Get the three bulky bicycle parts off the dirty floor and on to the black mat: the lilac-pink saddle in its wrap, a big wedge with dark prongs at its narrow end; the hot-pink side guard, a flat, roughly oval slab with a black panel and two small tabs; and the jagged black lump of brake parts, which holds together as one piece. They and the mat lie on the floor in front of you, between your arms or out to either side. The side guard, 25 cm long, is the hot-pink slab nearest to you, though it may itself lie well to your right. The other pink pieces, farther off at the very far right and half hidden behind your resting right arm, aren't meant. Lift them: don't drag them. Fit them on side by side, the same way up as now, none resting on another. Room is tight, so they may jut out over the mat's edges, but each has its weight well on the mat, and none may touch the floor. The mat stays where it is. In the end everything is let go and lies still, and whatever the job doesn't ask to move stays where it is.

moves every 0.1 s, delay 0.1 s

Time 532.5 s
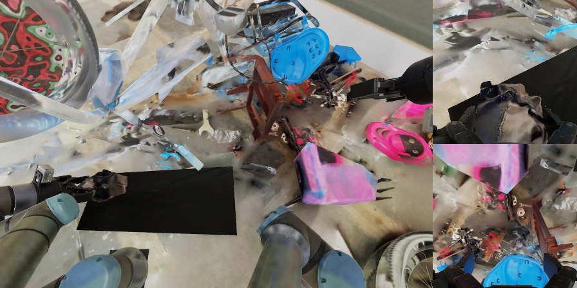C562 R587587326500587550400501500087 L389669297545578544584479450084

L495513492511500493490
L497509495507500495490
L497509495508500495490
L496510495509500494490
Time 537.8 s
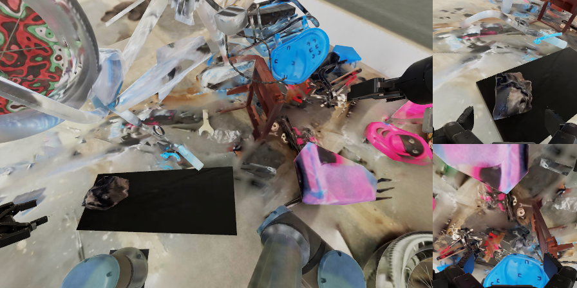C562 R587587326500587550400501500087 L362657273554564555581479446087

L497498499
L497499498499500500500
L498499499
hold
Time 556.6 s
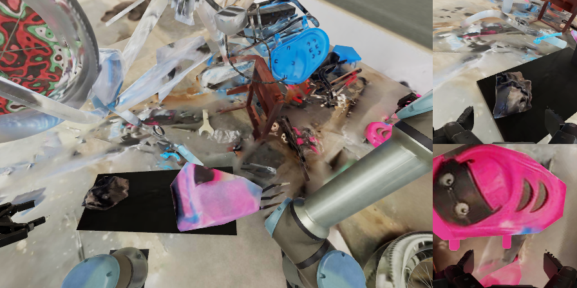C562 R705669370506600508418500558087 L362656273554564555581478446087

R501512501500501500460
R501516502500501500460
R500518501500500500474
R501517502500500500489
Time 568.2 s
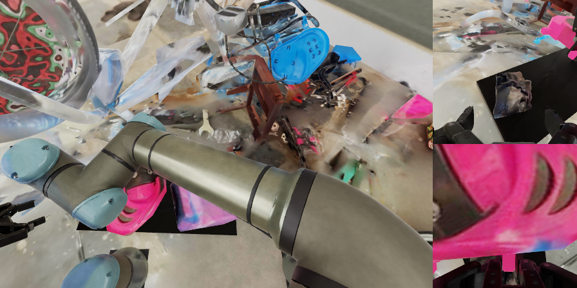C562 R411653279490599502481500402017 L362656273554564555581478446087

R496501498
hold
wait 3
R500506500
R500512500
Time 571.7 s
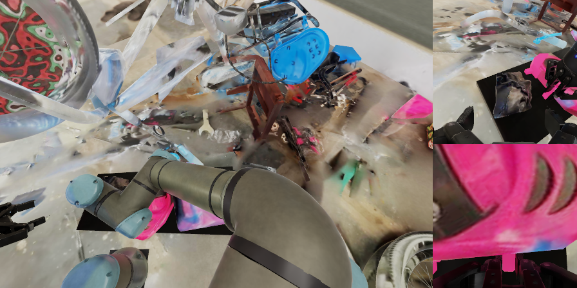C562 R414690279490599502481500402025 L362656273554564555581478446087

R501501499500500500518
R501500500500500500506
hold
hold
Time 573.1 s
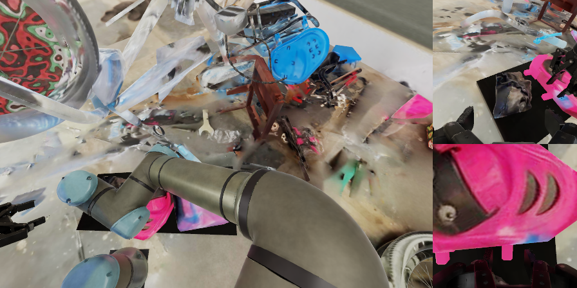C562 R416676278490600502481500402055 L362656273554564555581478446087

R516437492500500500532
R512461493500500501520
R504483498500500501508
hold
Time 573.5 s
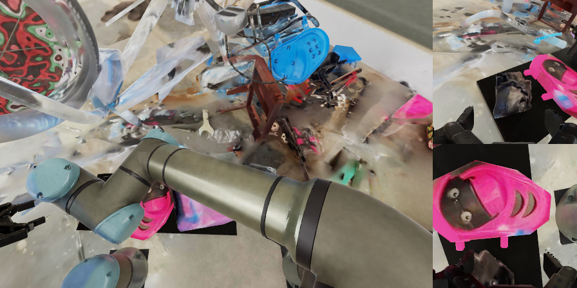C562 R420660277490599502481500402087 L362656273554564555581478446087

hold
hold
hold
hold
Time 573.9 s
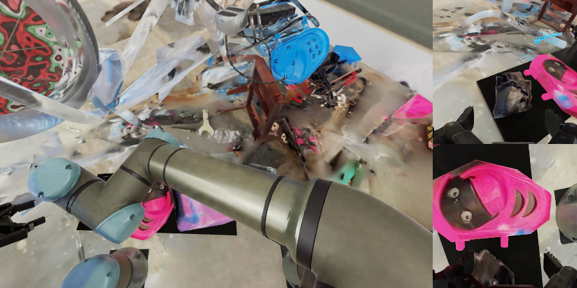C562 R420660277490599502481500402087 L362656273554564555581478446087

hold
hold
hold
hold
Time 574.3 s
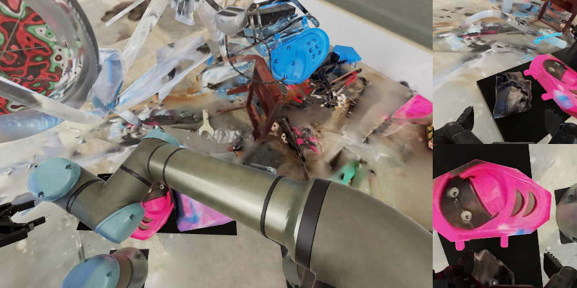C562 R420660277490599502481500402087 L362656273554564555581478446087

hold
hold
hold
hold
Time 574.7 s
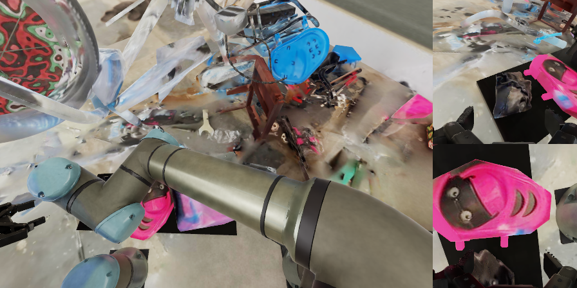C562 R420660277490599502481500402087 L362656273554564555581478446087

done
